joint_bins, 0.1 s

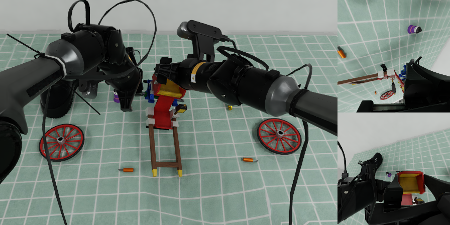R joints 36 113 -92 -18 16 53, 478 34 151, 70 41 -59, 17 -89 -42, 72. L joints -21 113 -93 -5 47 -105, 461 121 112, 37 -20 -91, 93 -1 38, 7. Camera 12 52 577, 63 -1 -77, -1 -100 1

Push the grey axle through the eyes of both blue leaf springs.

128 128 128 128 128 128 81 127 129 127 129 128 127 0
